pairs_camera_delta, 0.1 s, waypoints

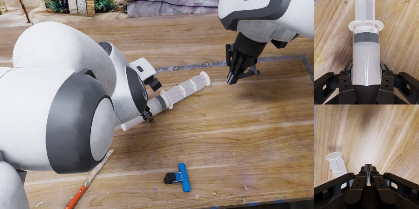R 209 -73 978, -21 68 70, 44 71 -55, 1. L -36 21 1039, 28 40 87, 55 68 -49, 44. Camera 879, 0 -58 -81

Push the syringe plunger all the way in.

R: position x=-10 y=-23 z=+54 rotation rx=-0.6 ry=-3.6 rz=-0.2 grip=-1 | L: position x=+1 y=-1 z=+0 rotation rx=+0.2 ry=+0.1 rz=+0.0 grip=-40
